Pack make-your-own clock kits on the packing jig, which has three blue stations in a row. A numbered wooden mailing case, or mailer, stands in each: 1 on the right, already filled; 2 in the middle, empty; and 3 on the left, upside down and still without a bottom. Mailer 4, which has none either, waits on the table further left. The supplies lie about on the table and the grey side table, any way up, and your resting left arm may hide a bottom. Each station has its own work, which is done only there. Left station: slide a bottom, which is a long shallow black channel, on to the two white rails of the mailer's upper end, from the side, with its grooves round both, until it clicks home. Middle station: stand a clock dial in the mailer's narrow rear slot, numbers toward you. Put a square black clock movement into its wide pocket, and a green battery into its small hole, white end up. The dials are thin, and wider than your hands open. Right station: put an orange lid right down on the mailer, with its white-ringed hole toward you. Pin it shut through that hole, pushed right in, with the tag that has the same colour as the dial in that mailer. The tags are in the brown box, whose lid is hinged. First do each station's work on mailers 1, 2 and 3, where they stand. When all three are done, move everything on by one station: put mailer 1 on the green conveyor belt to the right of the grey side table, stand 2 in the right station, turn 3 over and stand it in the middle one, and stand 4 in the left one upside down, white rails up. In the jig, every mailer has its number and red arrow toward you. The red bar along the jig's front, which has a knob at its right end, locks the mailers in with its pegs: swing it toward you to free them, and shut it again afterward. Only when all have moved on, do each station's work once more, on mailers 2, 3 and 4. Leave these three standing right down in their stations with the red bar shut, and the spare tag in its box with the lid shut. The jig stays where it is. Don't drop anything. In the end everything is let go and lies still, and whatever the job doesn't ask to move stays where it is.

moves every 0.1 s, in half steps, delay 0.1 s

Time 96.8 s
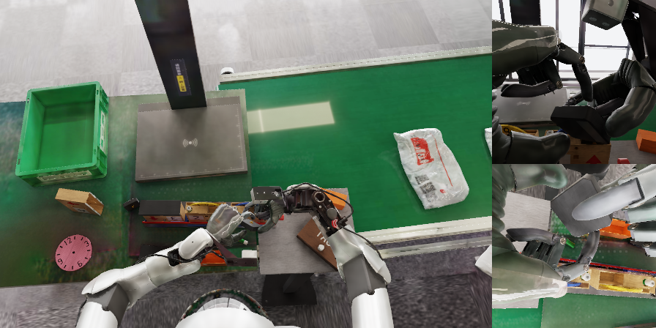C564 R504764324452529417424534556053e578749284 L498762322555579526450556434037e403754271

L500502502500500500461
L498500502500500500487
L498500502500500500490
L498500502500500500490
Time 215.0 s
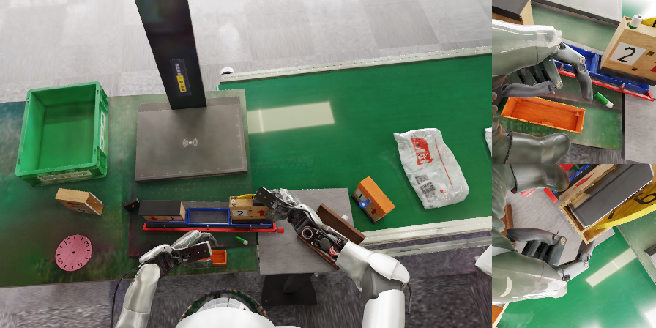C564 R517791347434574490503516599039e590751279 L469785306574561470468493406037e412771232

R487508495
R494508499500500504490
R504512500501500508490
R506514497499500510490
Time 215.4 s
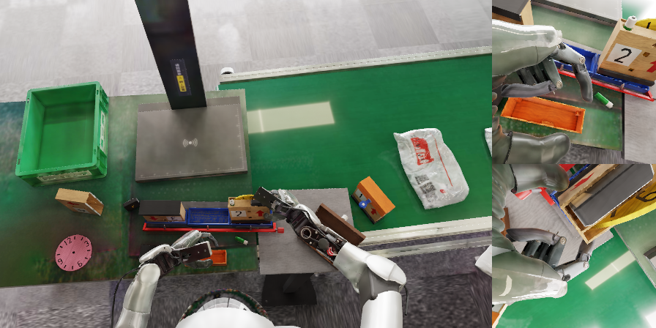C564 R516793347432572490502516599039e589752278 L469785306574561470468493406037e412771232

R506514495497500506490
R504510500498500502490
R502508504502500500490e493512491
R502504504e493512491
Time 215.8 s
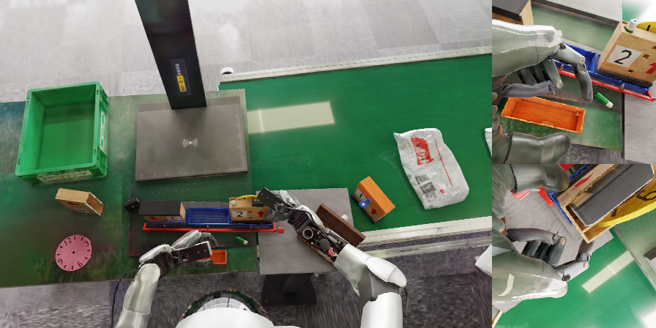C564 R516794347430570490501516599039e589753277 L469785306574561470468493406037e412771232

R502506498504502502490
R503506494508502501490
R505508491510502499490
R505508491510500499490
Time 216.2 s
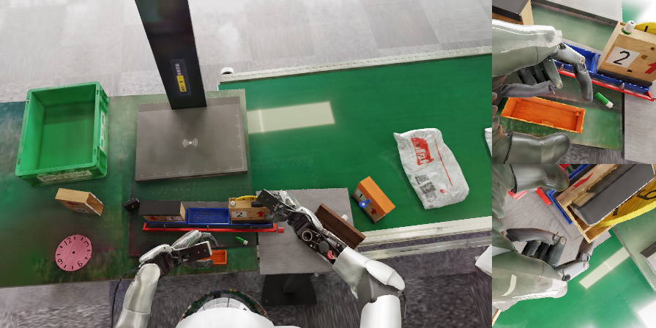C564 R516794346429570493502511599039e588755275 L469785306574561470468493406037e412771232

R505508491510500499490
R507508491510502499490
R507510491508502499490
R505508493506500499490
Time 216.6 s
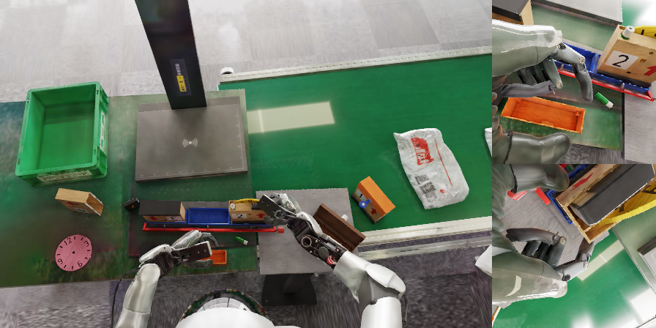C564 R516795345429571499501503600039e589757273 L469785306574561470468493406037e412771232

R506510495
R506514497e496514484
R506512497e494514487
R506512497
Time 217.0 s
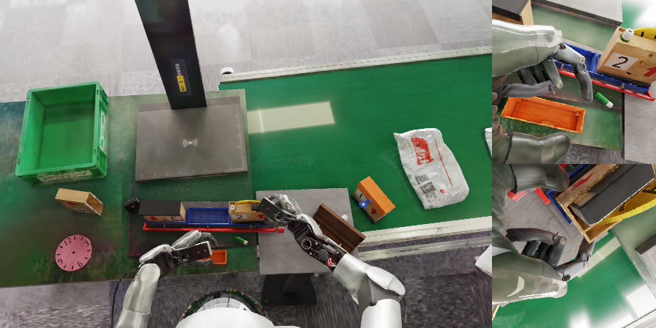C564 R516795344429570500501500600039e589758271 L469785306574561470468493406037e412771232

R508512497
R508512497
R508512497
R508510497
R506510497
R506510497
R506510497
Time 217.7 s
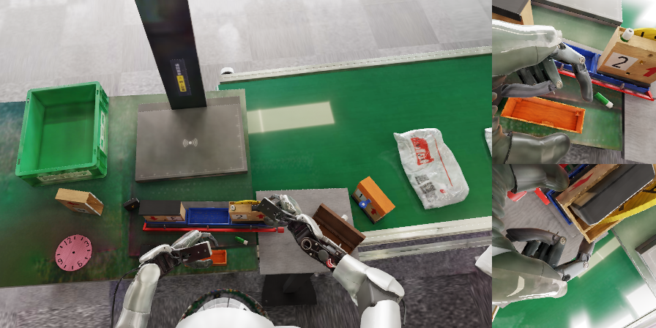C564 R516795344429570500501501600040e588759271 L469785306574561470468493406037e412771232

R504504500
hold
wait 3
R500506500
R502508500502500502490
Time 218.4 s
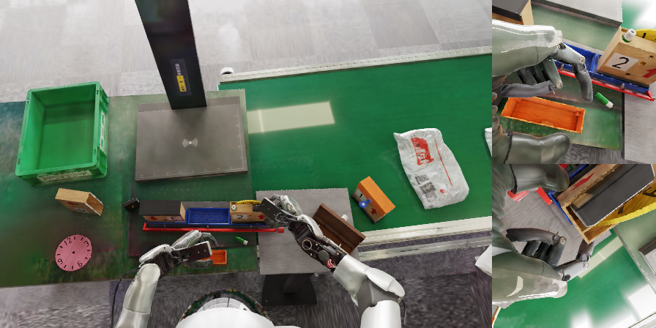C564 R517796344429571500501501600040e588759270 L469785306574561470468493406037e412771232

R500508500502500504490
R498504500
R496502500503500506490
R496504500503500506490
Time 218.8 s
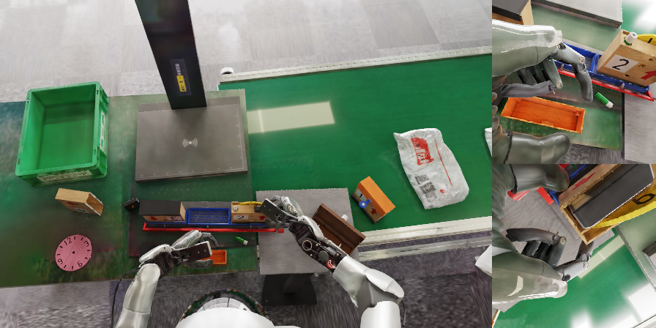C564 R518799344429570500502501600040e588760270 L469785306574561470468493406037e412771232

R496502500
hold
hold
hold
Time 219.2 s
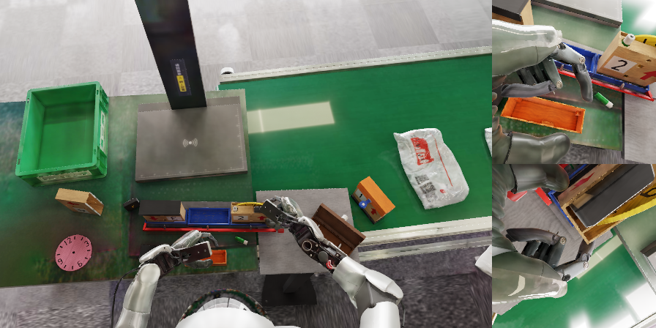C564 R517799344428569501501500600040e588760269 L469785306574561470468493406037e412771232

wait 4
R498500500502500502527
R498500500502500502527
R498500500500500502521
R492492503502500502506
R494492503
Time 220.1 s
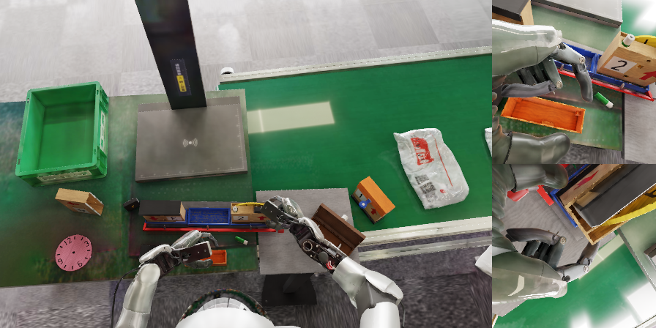C564 R518800343428569501502500600057e588760269 L469785306574561470468493406037e412771232

R496492502
R496494502
R498496502
hold
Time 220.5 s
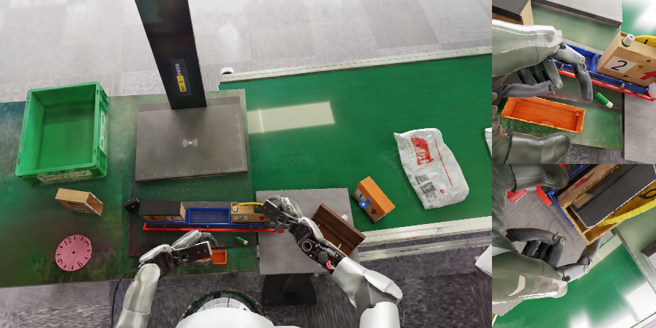C564 R517800344427569501502500600057e588760269 L469785306574561470468493406037e412771232

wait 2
R518486502e518496496
R555452502498500502500e553484486
R586428498e580474475
R580440495502500498500e570474476
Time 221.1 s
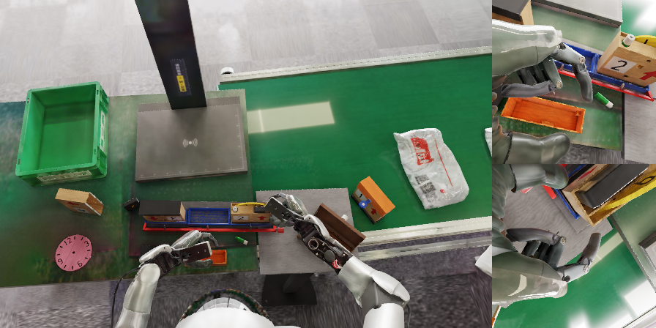C564 R525790344426567501501500600057e594758268 L469785306574561470468493406037e412771232

R541476493e535486486
R511500495
R502506496
R500504496
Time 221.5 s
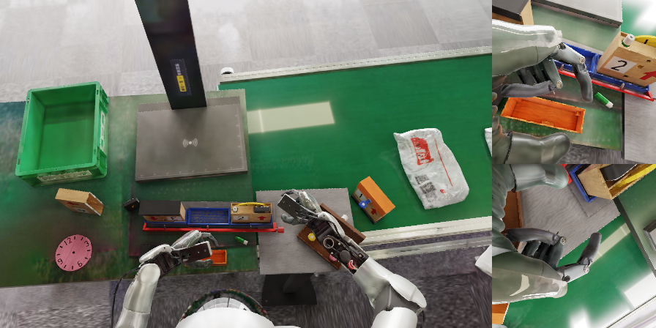C564 R531786344427568502501498600057e600756266 L469785306574561470468493406037e412771232

R500504496
R500504496
R500504498
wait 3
L498488502
L494476505
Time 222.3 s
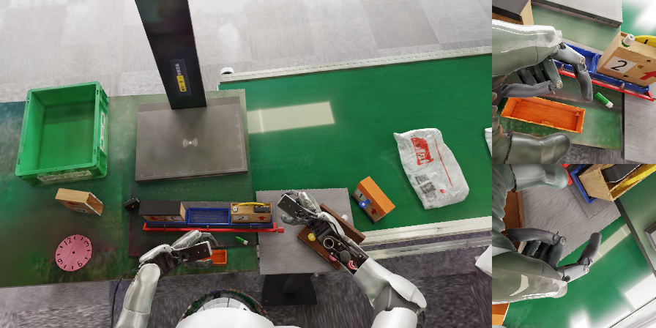C564 R531787343427568502501499600058e600756265 L469785306573561469467492406037e412771232

L493468507
L495468507
L495470507
L495470507
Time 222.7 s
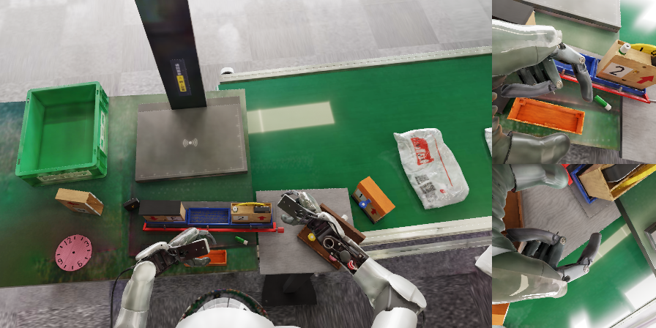C564 R531787344427568502501499600058e600756265 L468780307573561469467492406037e412771234

L495470507500500500537
L495468509500500498537
L495468509502500498521
L495468507502500500505
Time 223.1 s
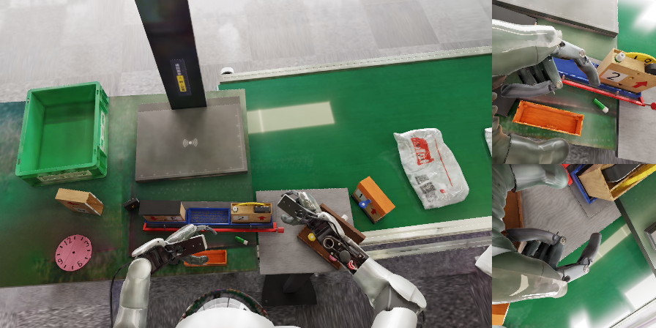C564 R531787344427568502501499600058e600756265 L467774308574560469467492406069e414771236

L495468507
L495468509e484496518
L495476507e478496515
L494492503
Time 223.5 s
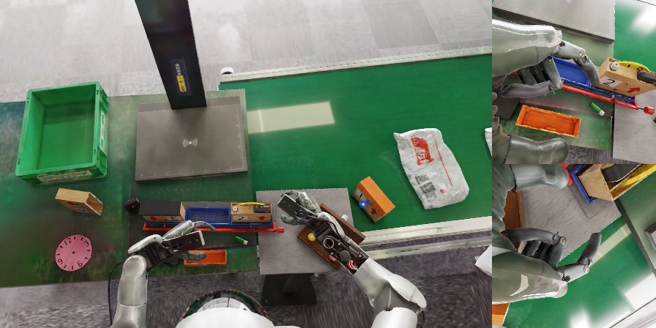C564 R531787344427568502501499600058e600756265 L466768309574560469467492406070e413770238

hold
hold
hold
L495508507501498506500e495498507
L481526528502496520500e484494520
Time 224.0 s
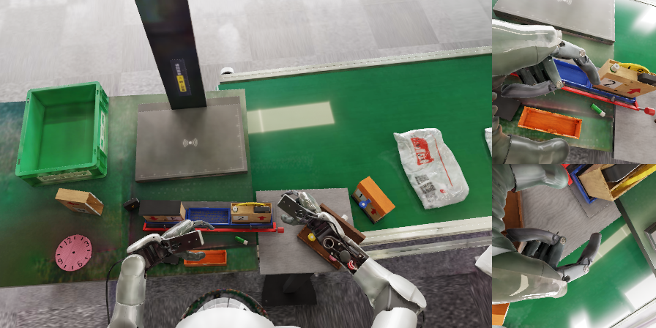C564 R531787344427568502501499600058e600756265 L465768309573561470467492406070e411770240

L458550555507490540500e468488540
L431562580511486557500e456480553
L402562594516482567500e447472561
L379550605520480572500e445466563
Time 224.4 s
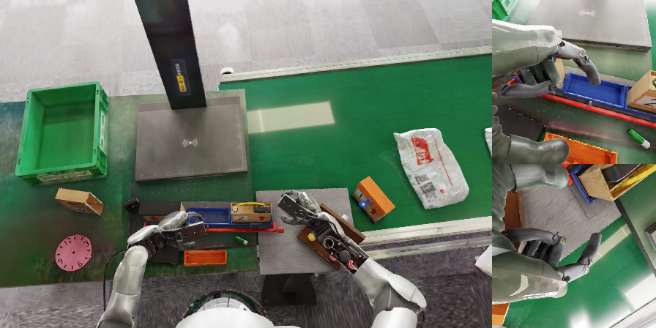C564 R531787344427568502501499600058e600756265 L454778322552583479479489403070e405767247

L367532602520480570500e446462559
L370510592520482564500e452460554
L387496571516486551500e460466541
L428492543510490531500e476478523
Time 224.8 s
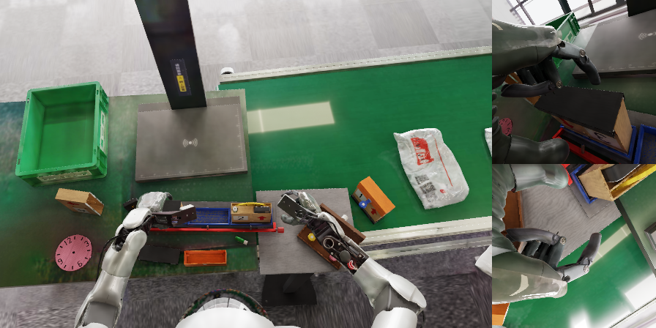C564 R531787344427568502501499600058e600756265 L429784341510599497496497400070e396760258

L470496518503496512500e491490509
L494500505
hold
hold
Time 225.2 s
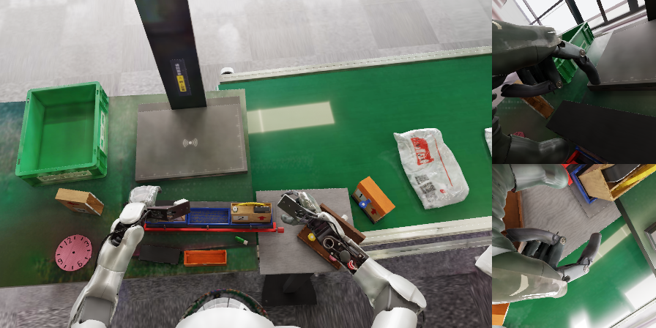C564 R531787344427568502501499600058e600756265 L422783345501600500499500400070e393758260

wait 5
L500508500
L500514500
L502516498
L502516498e523514489
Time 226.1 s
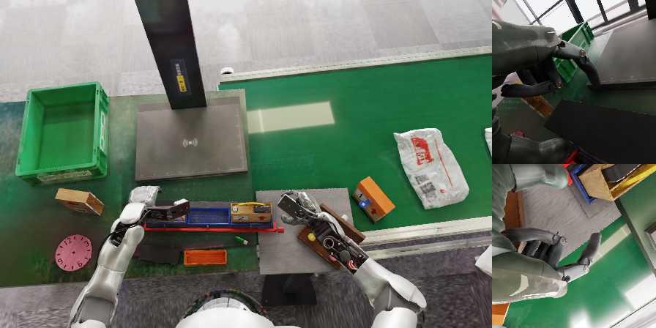C564 R531787344427568502501499600058e600756265 L422785345501600500499500400070e393758260

L500516498e527516489
L506516495
L502512498
L502510500
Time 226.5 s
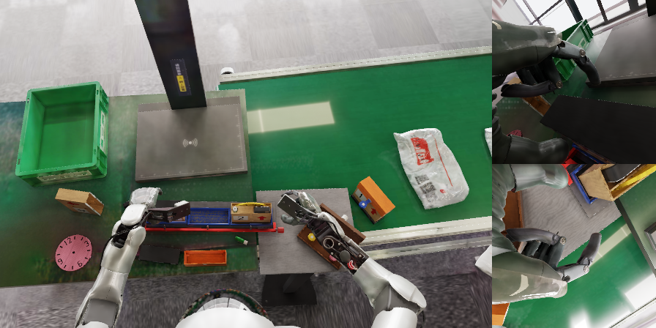C564 R531787344427568502501499600058e600756265 L422787345500600500499500400070e396760259

L504510500
L504512498e519510492
L504512498e523512491
L506512497
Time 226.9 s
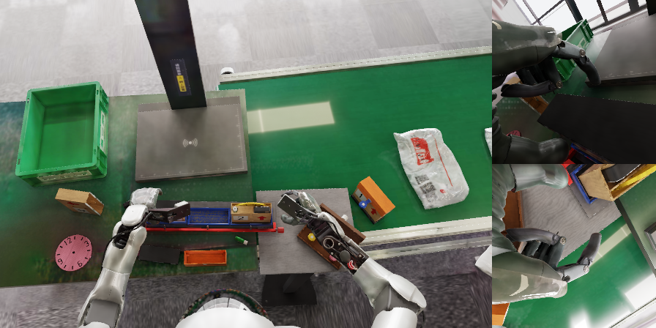C564 R531787344427568502501499600058e600756265 L422789345500600500499500400070e398761258

L502512498
L502510500
L502512498
L504510498
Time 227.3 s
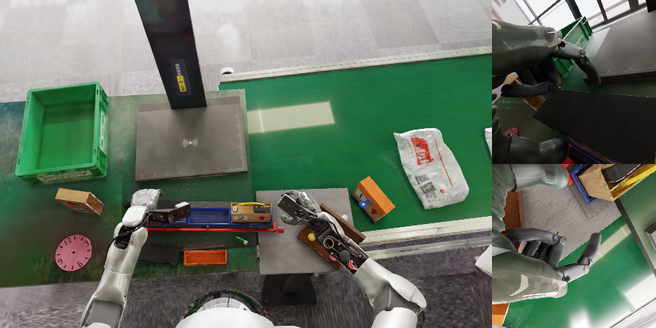C564 R531787344427568502501499600058e600756265 L422791345500600500499500400070e399762258

L504508498500500502460
L502504500500500502460e510504497
L502502500500500500460
L504502498500500498460
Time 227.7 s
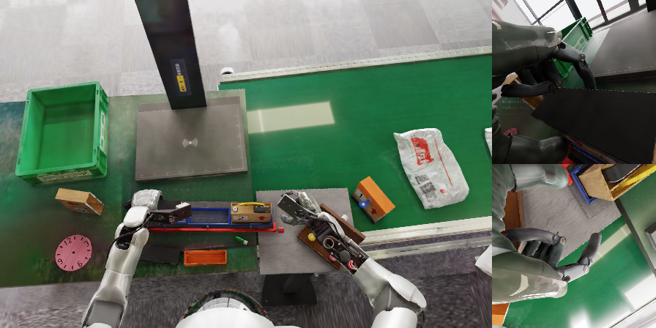C564 R531787344427568502501499600058e600756265 L422792345499600500499500400052e400762257

L502502498500500498460
L502502498500500500460
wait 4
L502490500
L502478500
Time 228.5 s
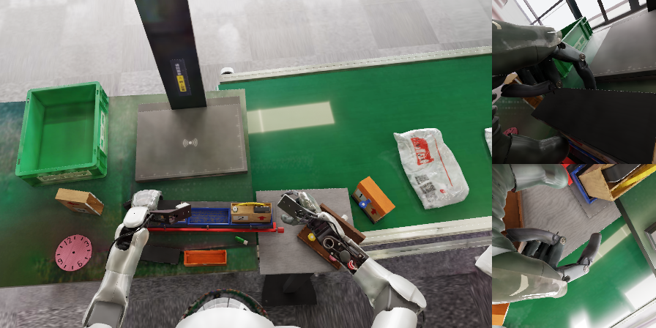C564 R531787344427568502501499600058e600756265 L422792345500600500499500400052e400762257

L500466502
L500462504
L501462506
L499466506
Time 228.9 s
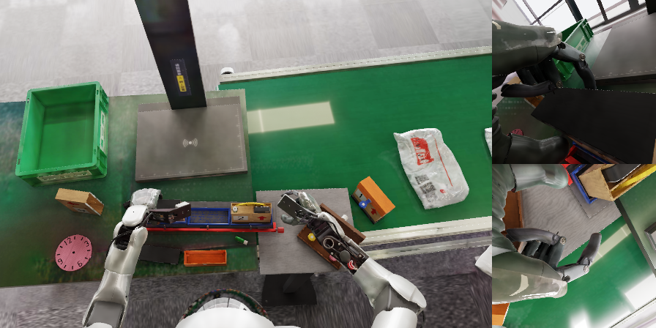C564 R531787344427568502501499600058e600756265 L422787344499600499499499400052e400762258

L500464504507504487490
L500464502509506475490e497504490
L494472501508504479490e497504490
L502476498505506477490
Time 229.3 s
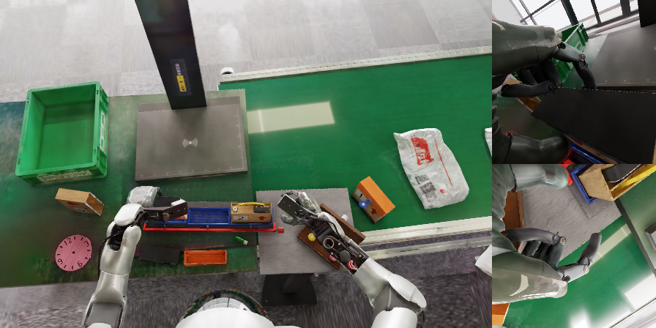C564 R531787344427568501501499600058e600756265 L423781344510599502496503400052e400762257

L507472495507510473490
L500476496506506479490
L501478494504504479490
L509476491505506475490
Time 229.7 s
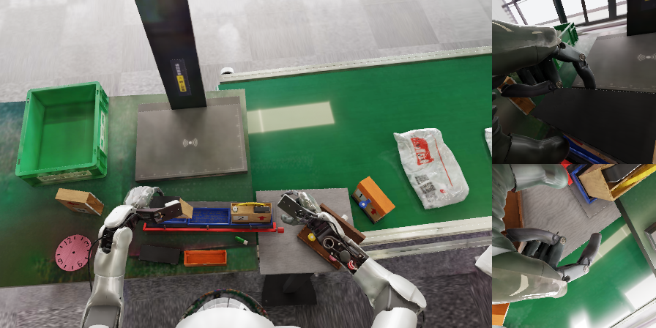C564 R531787344427568501501499600058e600756265 L425777343529596504491507401052e399763255

L509480493503506477490
L511482491503506477490
L515480488503508475490
L513482488501506478490
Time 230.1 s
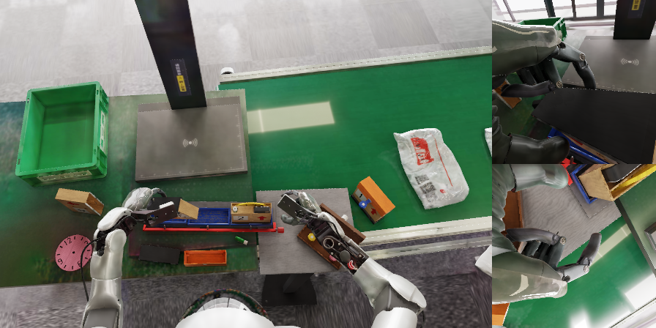C564 R531787344427568501501499600058e600756265 L428774340545589503486510401052e399764253

L513482490501506478490
L517482488501506476490
L517484488501506476490
L517484486499506476490
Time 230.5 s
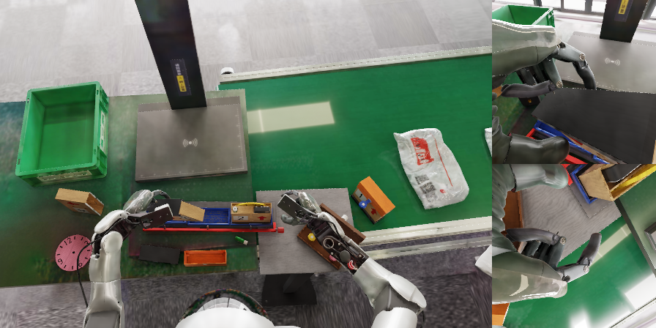C564 R531787344427568501501499600058e600756265 L431771338558582501484513402052e400765252

L517484486499506474490
L519486488499506474490
L519486488499506476490
L518484486499506476490
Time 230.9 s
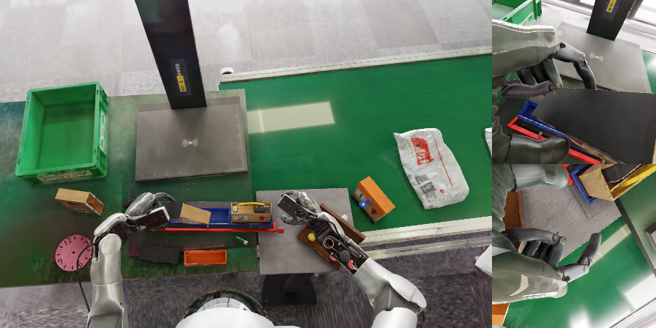C564 R531787344427568501501499600058e600756265 L436768335571570497482515403052e403766250

L518484486499506476490
L519486488499506476490
L519486488499504474490
L518484486497504474490
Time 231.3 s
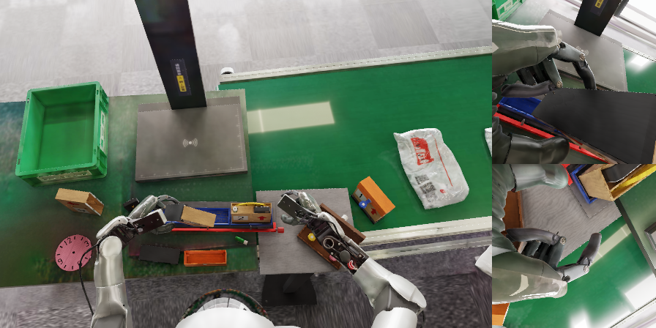C564 R531787344427568501501499600058e600756265 L440766331582557493480517404052e405767248

L518484486497506474490e505504491
L519484488497506474490e503502494
L517488488497504478490
L519484488497504476490
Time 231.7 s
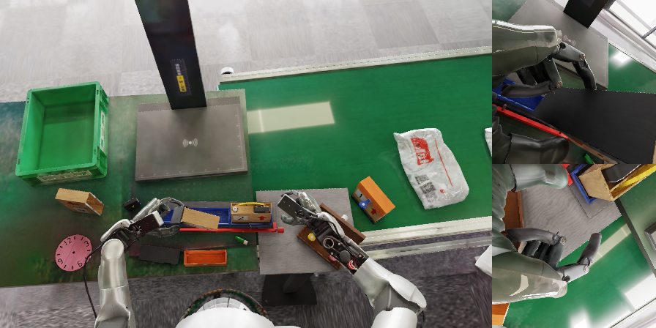C564 R531787344427568501501499600058e600756265 L444763328591541488479518404052e408768247

L519482490497504474490
L515484490497504476490
L515484490497504474490
L517482490497504472490
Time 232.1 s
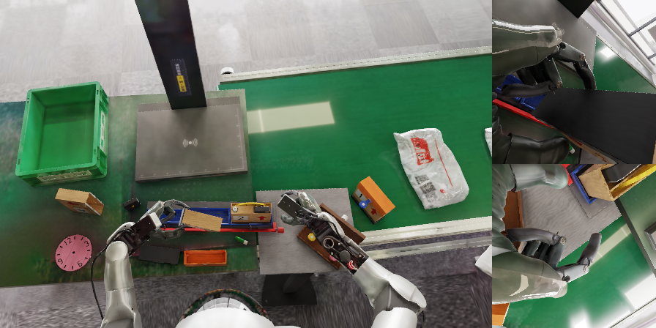C564 R531787344427568501501499600058e600756265 L448760326596524484479519404052e412769245

L517484492497504476490e503502494
L515484492497504474490e499502492
L515484490495504472490
L513486494497502478490
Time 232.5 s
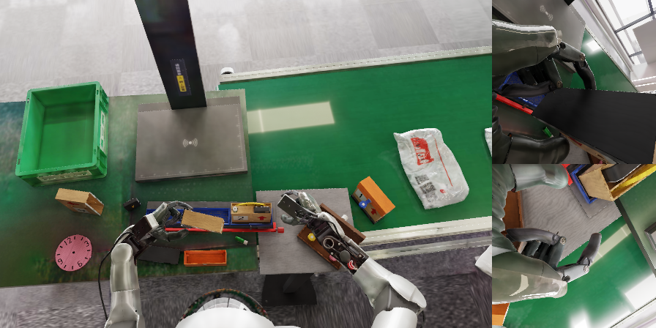C564 R531787344427568501501499600058e600756265 L452756323598502480480520404052e415769244

L513484494497502474490
L513480494494504466490
L515480494494504462490e511502495
L514482496496504462490e506500495
